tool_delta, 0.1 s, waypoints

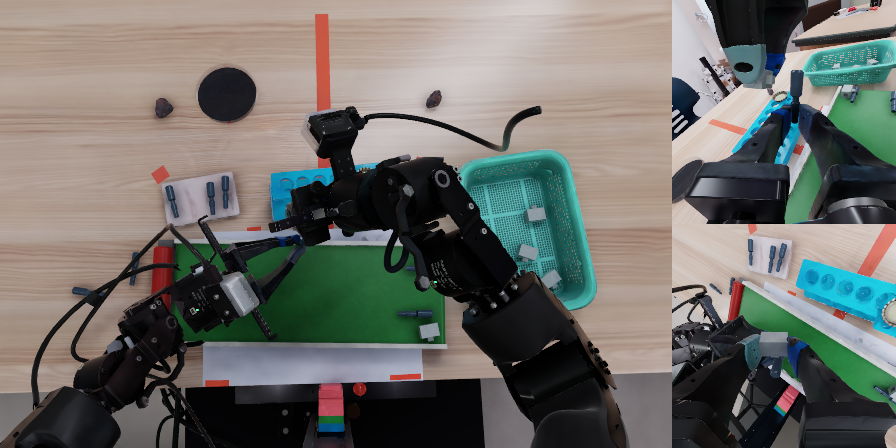R -28 690 128, -54 84 6, 80 49 35, 23. L -41 727 95, 86 4 51, 48 31 -82, 7. Camera 856, 1 99 17, 100 -1 0

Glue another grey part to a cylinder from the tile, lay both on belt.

R490500501499500501490 L500500500499500500493
